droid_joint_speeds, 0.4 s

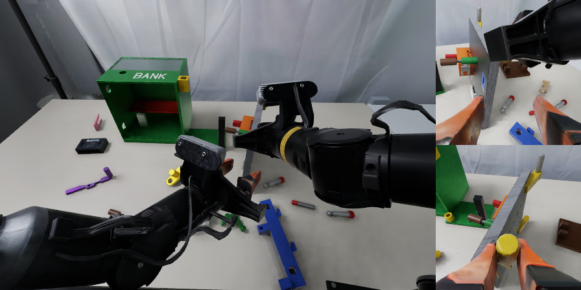R joints 55 76 -41 -72 41 101, 294 -115 216, 84 8 -54, 9 -100 -2, 20. L joints -67 91 -35 -47 -42 14, 215 -56 189, 71 -64 -29, -62 -77 17, 50. Camera -14 -12 481, 72 0 -70, 0 -100 0

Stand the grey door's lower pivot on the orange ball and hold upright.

[0.00, 0.00, 0.00, 0.00, 0.00, 0.00, 1.00, -0.30, 0.47, -0.31, -0.71, -0.36, 0.34, 0.50]
